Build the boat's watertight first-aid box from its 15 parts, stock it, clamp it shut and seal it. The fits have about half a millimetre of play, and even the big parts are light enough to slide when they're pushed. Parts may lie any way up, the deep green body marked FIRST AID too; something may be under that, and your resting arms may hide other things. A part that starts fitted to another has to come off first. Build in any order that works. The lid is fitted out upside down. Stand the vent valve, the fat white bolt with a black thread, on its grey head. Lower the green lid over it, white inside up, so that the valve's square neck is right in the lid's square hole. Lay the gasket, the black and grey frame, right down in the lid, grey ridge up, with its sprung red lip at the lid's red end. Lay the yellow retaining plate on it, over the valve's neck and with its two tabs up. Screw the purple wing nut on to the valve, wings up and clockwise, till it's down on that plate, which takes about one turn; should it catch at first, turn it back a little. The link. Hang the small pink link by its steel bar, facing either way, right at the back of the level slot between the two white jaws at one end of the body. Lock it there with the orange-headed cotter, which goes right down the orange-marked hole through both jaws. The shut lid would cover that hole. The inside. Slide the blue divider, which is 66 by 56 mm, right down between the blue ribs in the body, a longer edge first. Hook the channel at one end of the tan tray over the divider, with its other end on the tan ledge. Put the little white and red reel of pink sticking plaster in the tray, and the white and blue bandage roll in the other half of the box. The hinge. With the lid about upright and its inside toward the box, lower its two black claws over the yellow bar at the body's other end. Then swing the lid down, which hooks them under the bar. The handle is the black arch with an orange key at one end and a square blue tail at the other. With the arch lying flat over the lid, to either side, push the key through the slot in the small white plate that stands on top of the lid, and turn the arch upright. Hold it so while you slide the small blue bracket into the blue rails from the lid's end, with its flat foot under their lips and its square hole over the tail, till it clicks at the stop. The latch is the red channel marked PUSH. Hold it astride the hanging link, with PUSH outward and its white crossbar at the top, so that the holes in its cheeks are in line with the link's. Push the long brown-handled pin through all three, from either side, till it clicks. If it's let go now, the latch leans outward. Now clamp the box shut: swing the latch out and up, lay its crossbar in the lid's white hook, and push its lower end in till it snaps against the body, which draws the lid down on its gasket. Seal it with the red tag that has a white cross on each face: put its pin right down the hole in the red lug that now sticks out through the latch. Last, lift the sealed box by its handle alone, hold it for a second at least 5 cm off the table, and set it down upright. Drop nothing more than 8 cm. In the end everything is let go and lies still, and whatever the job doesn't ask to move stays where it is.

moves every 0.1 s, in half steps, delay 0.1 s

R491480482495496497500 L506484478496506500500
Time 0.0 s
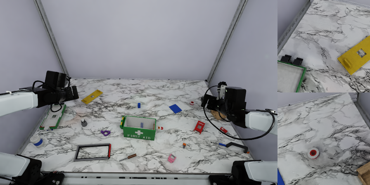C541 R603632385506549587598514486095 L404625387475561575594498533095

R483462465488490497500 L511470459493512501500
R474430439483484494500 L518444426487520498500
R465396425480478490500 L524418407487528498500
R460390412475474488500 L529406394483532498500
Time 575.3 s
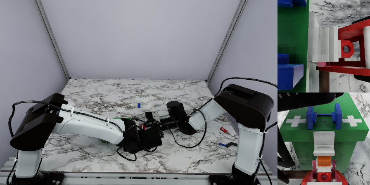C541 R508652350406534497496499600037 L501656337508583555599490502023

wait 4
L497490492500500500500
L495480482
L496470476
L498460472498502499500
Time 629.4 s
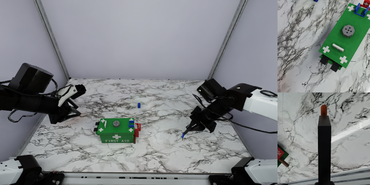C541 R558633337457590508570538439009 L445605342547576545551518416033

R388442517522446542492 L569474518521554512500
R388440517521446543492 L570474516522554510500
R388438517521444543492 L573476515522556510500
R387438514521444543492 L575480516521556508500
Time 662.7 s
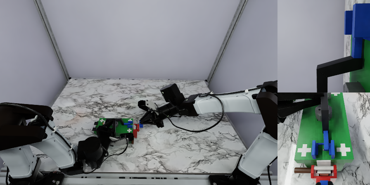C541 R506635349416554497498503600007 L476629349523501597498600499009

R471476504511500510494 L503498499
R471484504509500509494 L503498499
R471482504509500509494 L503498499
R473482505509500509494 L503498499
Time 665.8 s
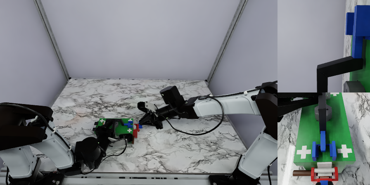C541 R505637349416554499500502600007 L476629348526501596500600499009

R477454507508500511494 L492498503
R475458506508498511494 L495498502
R472462507508498511494 L497498501
R468466507508496511494
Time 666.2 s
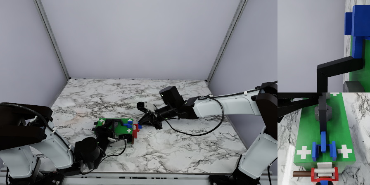C541 R505637349416554500501502600007 L476629348526501596499600500009

R465468508508496511494
R465468508508496511494
R470468508508496511494
R475466506508496511494 L505498498
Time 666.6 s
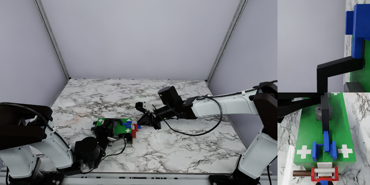C541 R503637349416554500501502600007 L474629349524501597498600500009

R475466506508496511494 L505498498
R475466506508496511494 L505498498
R475466506508496511494 L505498498
R477466507508496511494 L505498498
R477466507508496511494 L505498498
R475466506508496511494 L505498498
R477466507508496511494 L505498498
R477466507508496511494 L505498498
R477466507508496511494 L505498498
R475466506508496511494 L505498498
R477466507508496511494 L505498498
R500500500500500500494 L500500500500500500492
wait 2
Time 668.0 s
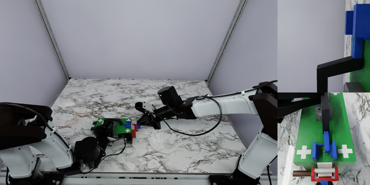C541 R503637349416554500501502600007 L474629349524501597498600500009

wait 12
R508500502
R519500502
R525496503502500501494
R530492503503500504494
R527480504504502506494
R522466506508502511494
R513452504509500513494 L493500501
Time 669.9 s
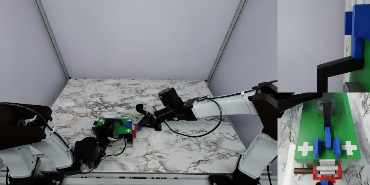C541 R504639347417555499501502600007 L475629348526501597498600500009

R509446504509500513494 L490500502
R499446506506500510494 L490500502500494500492
R490446506506500510494 L490500502500494500492
R493450510505500509494 L492500503
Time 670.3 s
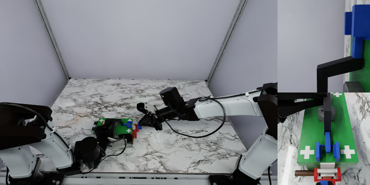C541 R504636347415553500501500600007 L476629348527501596498600500009

R495450511505500509494 L492500503
R495452511505500509494 L492500503
R497454510505500507494 L492500503
R497456510505500507494 L494500504
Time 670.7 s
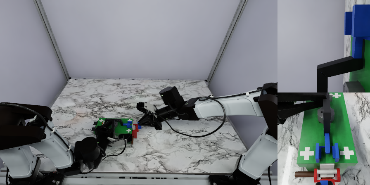C541 R504636348415553500501500600007 L475629348526501597499600500009

R497456510505500507494 L494500504
R498460508505500507494 L495500502
R502468505505500507494 L496500503
R505488503 L496500503
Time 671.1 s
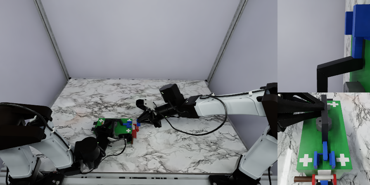C541 R503629348413550502500497600007 L475629348525501597499600500009

R508506502
R506516501
R504516500
R505516498
R505516498
R504516500
R504516500
R504514497
R504514497
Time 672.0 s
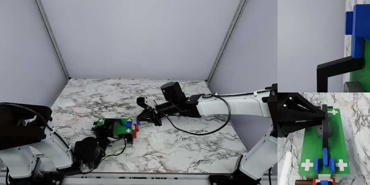C541 R503628348413549501500497600007 L475629348525501597499600500009

R503512499
R502508501
R501506503
R499504502
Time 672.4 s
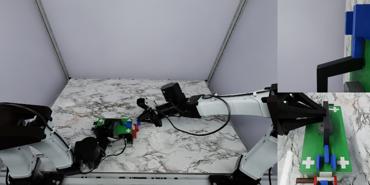C541 R503629348413550501500498600007 L475629348525501597499600500009

R499504502
hold
hold
hold
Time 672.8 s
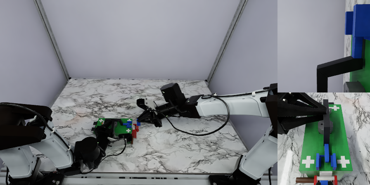C541 R503630348413550501500498600007 L475629348525501597499600500009

hold
R495500502
R490500502
R487502505
R484500506
R481496507
R480490508505502504494
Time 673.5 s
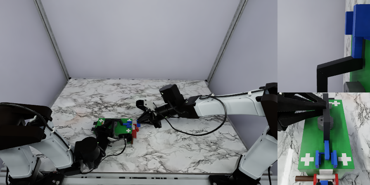C541 R503633348414552500500500600007 L475629348525501597499600500009

R480488510505504504494
R480486508505502504494
R480488506505502504494
R480486504505502504494
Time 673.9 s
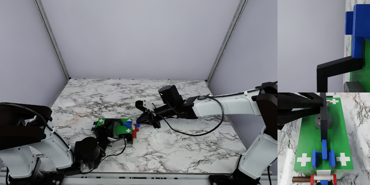C541 R502634349414552501500499600007 L475629348525501597499600500009

R480484504505502504494
R482484505
R485484504
R485484504
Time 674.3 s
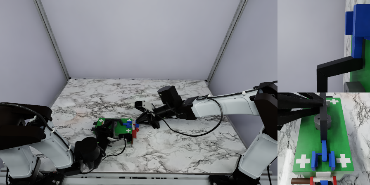C541 R501635349414551501501499600007 L475629348525501597499600500009

R485484504
R486484502
R488484503
R489484504
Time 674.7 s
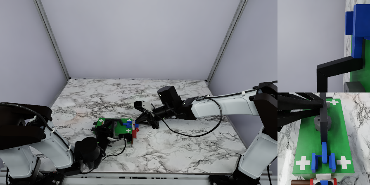C541 R501634349414551501501499600007 L475629348525501597499600500009

R493486505
R496492505
hold
hold
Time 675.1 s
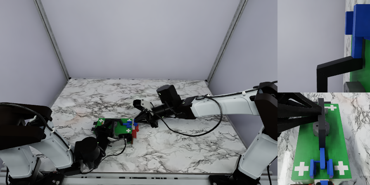C541 R500633349414550503502498600007 L475629348525501597499600500009

hold
R497502496
R492502494
R490502493
R489502495
R491500500
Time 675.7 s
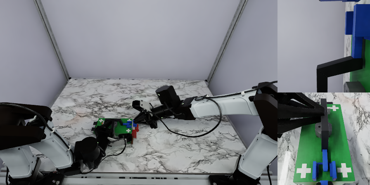C541 R499633348414550502501498600007 L475629348525501597499600500009

R494498504
R496498505
R496498503
hold
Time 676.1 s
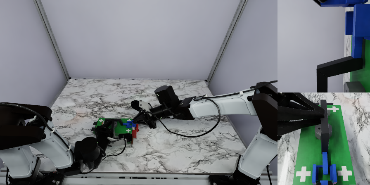C541 R498633349414550502501498600007 L475629348525501597499600500009

hold
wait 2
R497500501499498502494
R496502500499498506494
R494502499
